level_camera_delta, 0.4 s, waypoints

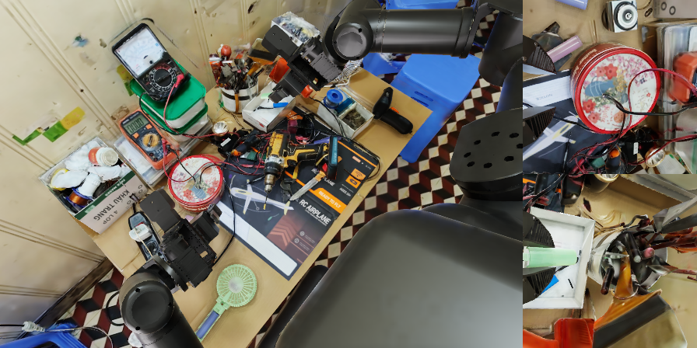R 41 730 557, -40 88 25, 51 -1 86, 20. L -136 757 211, 0 82 57, 79 -35 51, 36. Camera 856, 0 92 39, 100 0 0

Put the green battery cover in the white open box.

R504507525498516501480 L491516495492475492501
